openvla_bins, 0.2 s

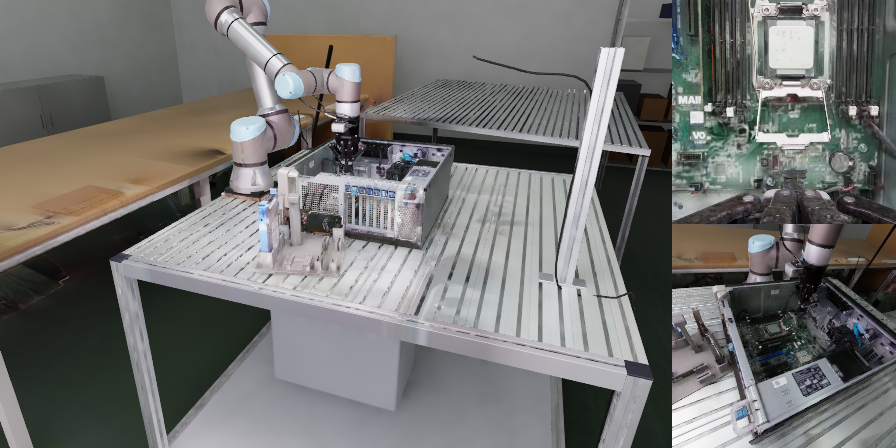R 37 -181 1568, 0 92 40, -93 -15 33, 0. Camera 570, 0 -92 -40

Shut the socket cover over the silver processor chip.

127 136 129 128 128 128 0
